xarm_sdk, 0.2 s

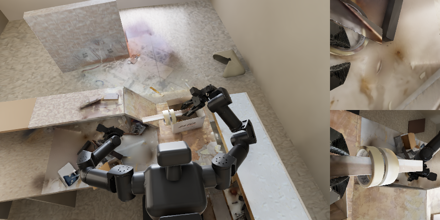R 447 -115 339, -8 70 -71, 99 11 0, 38. L 463 515 21, 18 64 -75, 96 -28 0, 29. Camera -184 34 1356, 55 -3 -84, -9 -100 -3
right.set_servo_cartesian([447.3, -115.0, 339.1, -179.9, -44.9, 96.5])
right.set_gripper_position(339)
left.set_servo_cartesian([462.8, 514.9, 21.3, -179.6, -41.4, 73.7])
left.set_gripper_position(264)

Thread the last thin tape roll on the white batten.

right.set_servo_cartesian([447.0, -115.0, 339.0, -179.9, -44.8, 96.5])
right.set_gripper_position(0)
left.set_servo_cartesian([466.7, 514.5, 17.9, -179.5, -41.2, 73.3])
left.set_gripper_position(270)
